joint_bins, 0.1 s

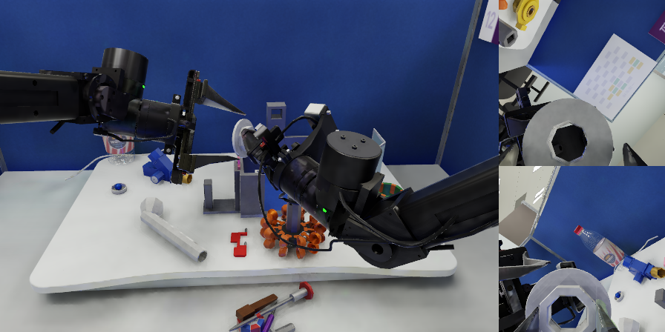R joints 49 80 37 54 17 51, 328 -13 214, 85 52 13, 39 -43 -81, 36. L joints -19 93 77 -16 60 -90, 339 14 219, 6 -97 -25, 54 -18 82, 71. Camera -209 29 465, 88 -6 -48, -7 -100 0

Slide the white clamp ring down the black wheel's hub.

127 120 134 102 129 126 0 132 126 129 121 131 133 205
